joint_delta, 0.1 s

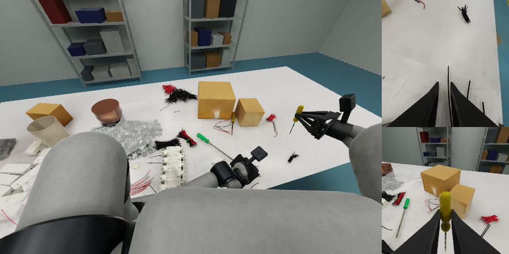R joints -19 110 -55 -117 79 -46 -32, 446 -343 243, 80 58 -17, 58 -81 -2, 17. L joints 5 15 -63 -115 0 45 4, 346 -208 25, 42 -69 -59, -86 -51 -1, 18. Torso joints 613. Base. Camera 61 58 573, 69 1 -73, 2 -100 1

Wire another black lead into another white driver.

R500500500500500500500483 L510499504498490503493500 B500500500
